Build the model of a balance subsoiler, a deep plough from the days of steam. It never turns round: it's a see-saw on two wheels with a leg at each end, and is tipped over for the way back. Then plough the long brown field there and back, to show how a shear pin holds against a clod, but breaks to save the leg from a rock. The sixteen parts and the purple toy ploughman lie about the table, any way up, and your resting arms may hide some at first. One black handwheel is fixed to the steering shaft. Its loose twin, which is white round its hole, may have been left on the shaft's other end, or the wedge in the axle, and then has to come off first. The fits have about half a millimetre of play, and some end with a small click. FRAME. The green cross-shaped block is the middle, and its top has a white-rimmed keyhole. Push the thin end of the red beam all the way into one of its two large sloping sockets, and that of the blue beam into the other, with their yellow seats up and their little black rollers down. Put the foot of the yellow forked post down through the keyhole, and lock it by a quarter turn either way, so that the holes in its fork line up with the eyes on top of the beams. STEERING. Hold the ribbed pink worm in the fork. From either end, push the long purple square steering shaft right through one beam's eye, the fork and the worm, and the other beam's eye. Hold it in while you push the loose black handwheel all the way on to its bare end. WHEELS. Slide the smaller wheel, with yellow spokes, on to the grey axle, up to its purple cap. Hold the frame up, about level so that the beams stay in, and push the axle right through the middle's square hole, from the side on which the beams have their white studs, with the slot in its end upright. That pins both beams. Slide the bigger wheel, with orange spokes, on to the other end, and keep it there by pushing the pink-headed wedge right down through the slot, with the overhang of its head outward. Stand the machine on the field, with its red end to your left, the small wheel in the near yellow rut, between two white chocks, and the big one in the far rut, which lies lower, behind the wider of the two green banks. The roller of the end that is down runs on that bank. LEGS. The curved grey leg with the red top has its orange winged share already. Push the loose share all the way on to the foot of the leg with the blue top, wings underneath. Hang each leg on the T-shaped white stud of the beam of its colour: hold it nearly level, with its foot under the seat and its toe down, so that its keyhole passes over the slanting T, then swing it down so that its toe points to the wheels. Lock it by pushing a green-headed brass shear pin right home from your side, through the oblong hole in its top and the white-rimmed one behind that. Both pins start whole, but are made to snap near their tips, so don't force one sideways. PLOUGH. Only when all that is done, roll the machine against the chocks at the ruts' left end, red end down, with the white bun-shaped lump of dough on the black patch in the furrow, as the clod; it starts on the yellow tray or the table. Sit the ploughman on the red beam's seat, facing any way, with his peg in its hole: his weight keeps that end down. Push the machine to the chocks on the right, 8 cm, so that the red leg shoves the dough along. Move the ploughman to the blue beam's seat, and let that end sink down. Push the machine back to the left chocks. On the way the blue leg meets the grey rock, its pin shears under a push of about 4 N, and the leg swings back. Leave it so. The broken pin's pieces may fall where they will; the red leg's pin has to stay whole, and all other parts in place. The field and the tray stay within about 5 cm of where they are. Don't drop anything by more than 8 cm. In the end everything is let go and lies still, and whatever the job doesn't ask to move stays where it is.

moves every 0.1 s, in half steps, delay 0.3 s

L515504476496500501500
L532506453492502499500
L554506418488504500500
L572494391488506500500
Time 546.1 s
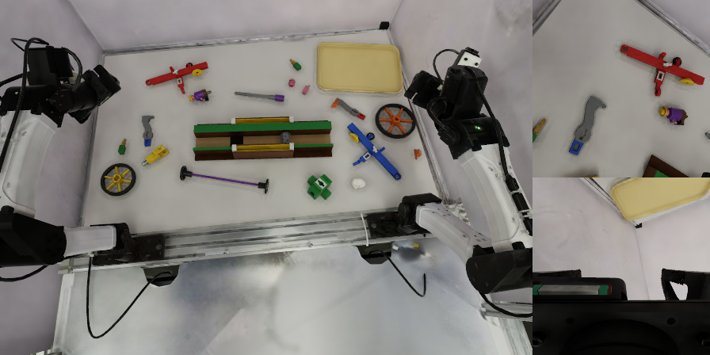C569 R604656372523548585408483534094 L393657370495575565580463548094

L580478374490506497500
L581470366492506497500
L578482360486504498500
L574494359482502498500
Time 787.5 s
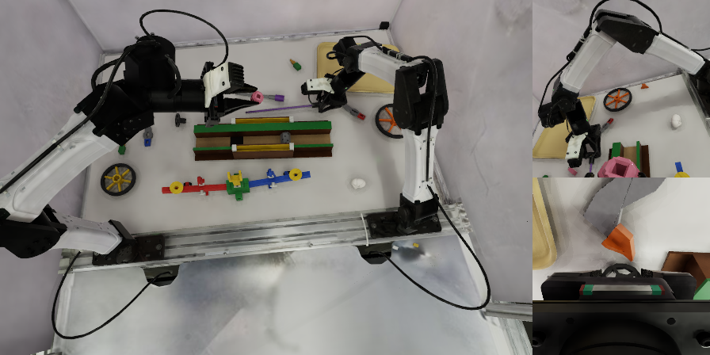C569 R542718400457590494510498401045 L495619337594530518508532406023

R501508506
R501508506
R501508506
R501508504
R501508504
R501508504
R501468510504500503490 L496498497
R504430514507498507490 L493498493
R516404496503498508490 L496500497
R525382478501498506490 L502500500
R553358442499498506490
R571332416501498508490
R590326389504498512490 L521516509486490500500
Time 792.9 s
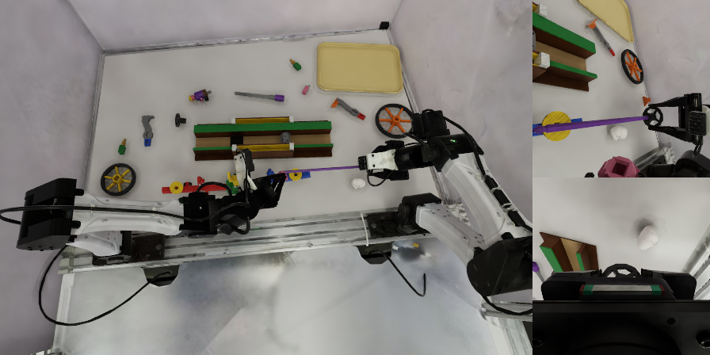C569 R569695334446582518511529405045 L507670318565539566564426480023

R493500525512504496490 L436570503498626605500
R499498526510506497490 L439598494488626588500
R503498524510506497490 L446608487479622571500
R503498522510504497490 L459586479476604546500
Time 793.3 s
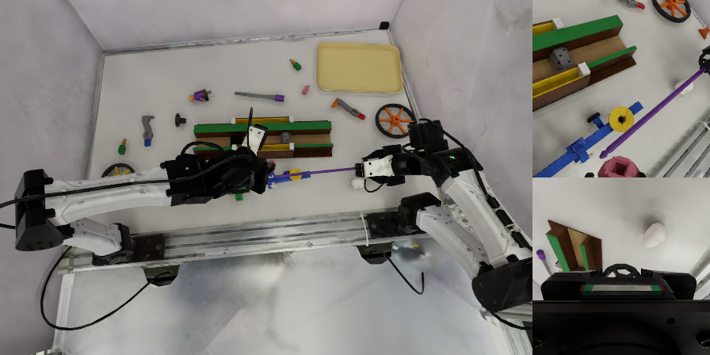C569 R567696333445579525513538408045 L500671324557569545578472445023

R503498522510504497490 L471554480475586526500
R503498522510502497490 L487518482483560508500
R503498520508502497490 L500496484490538497500
R502498514506502497490 L508490487493524495500
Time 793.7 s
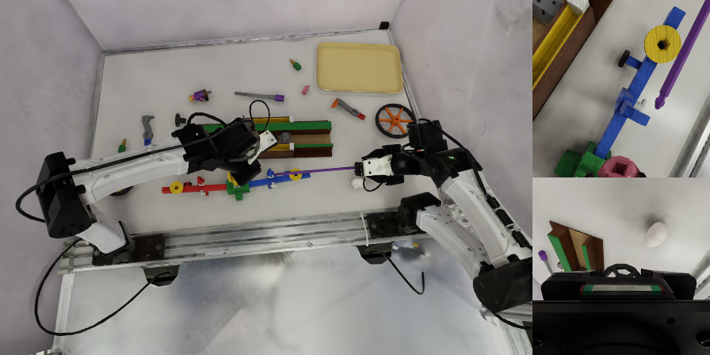C569 R567696334445579526512538408045 L491687326541590514551490414023

R501500508 L509488493493514493500
L509488495493510495500
L510488497493506495500
L508490501495504495500
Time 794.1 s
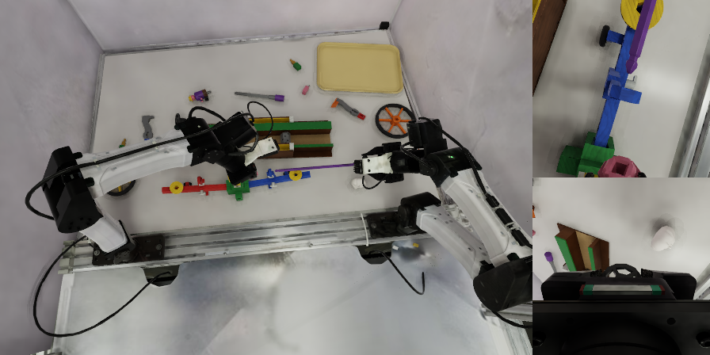C569 R567695336446579529511541410045 L489689324539592503535488407023

L504498503
L500504502
L500504502
hold
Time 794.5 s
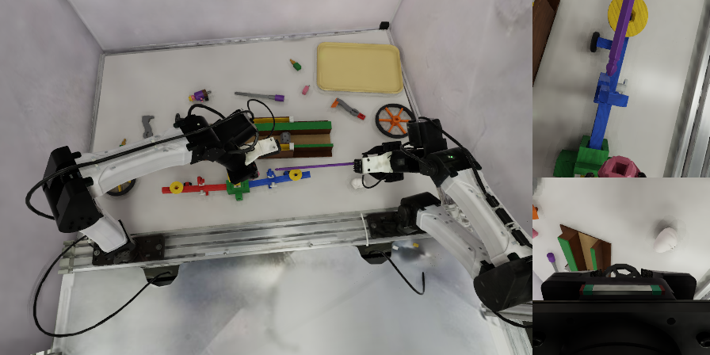C569 R567695337447579530511542410045 L490687324541591500531485406023

hold
hold
hold
R494500497500496500490
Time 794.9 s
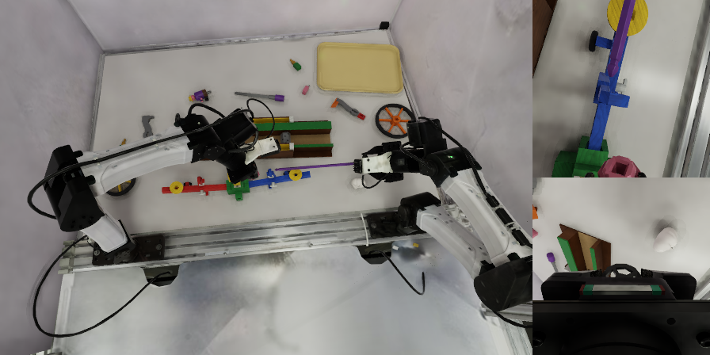C569 R567695337446579530511542410045 L490688324541591499531484406023

R488500498
R488500498500494498490
R492500503
R499500508
R501498510
R501496510
R501496508
